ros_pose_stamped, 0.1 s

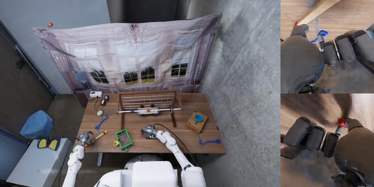R 454 46 14, -9 30 -95, -93 -37 -3, 11, tips -45 -157 227, -45 -175 229, -17 -147 130, 6 -146 128, 25 -145 122. L 419 523 79, 17 -20 -96, 78 62 1, 30, tips -79 146 218, -79 184 219, -37 148 124, -17 150 124, 3 154 118. Camera -89 39 1346, 63 2 -77, 0 -100 -3
right_pose: {position: {x: 0.4536, y: 0.0459, z: 0.0144}, orientation: {x: -0.818, y: 0.552, z: 0.123, w: 0.100}}
right_gripper: {position: 0.0105}
right_thumb: {thumb_x: -0.0445, thumb_y: -0.1568, thumb_z: 0.2272}
right_index: {index_x: -0.0454, index_y: -0.1752, index_z: 0.2293}
right_middle: {middle_x: -0.0171, middle_y: -0.1474, middle_z: 0.1298}
right_ring: {ring_x: 0.0061, ring_y: -0.1464, ring_z: 0.1279}
right_little: {little_x: 0.0249, little_y: -0.1447, little_z: 0.1219}
left_pose: {position: {x: 0.4194, y: 0.5226, z: 0.0788}, orientation: {x: 0.431, y: 0.892, z: -0.055, w: 0.123}}
left_gripper: {position: 0.0298}
left_thumb: {thumb_x: -0.0789, thumb_y: 0.1459, thumb_z: 0.2184}
left_index: {index_x: -0.0793, index_y: 0.1845, index_z: 0.2191}
left_middle: {middle_x: -0.0366, middle_y: 0.1483, middle_z: 0.1244}
left_ring: {ring_x: -0.0170, ring_y: 0.1503, ring_z: 0.1237}
left_little: {little_x: 0.0029, little_y: 0.1542, little_z: 0.1178}

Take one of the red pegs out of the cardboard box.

right_gripper: {position: 0.0000}
right_thumb: {thumb_x: -0.0446, thumb_y: -0.1567, thumb_z: 0.2272}
right_index: {index_x: -0.0455, index_y: -0.1753, index_z: 0.2293}
left_pose: {position: {x: 0.4193, y: 0.5227, z: 0.0786}, orientation: {x: 0.431, y: 0.893, z: -0.054, w: 0.123}}
left_gripper: {position: 0.0315}
left_thumb: {thumb_x: -0.0788, thumb_y: 0.1462, thumb_z: 0.2183}
left_index: {index_x: -0.0789, index_y: 0.1836, index_z: 0.2189}
left_ring: {ring_x: -0.0171, ring_y: 0.1504, ring_z: 0.1235}
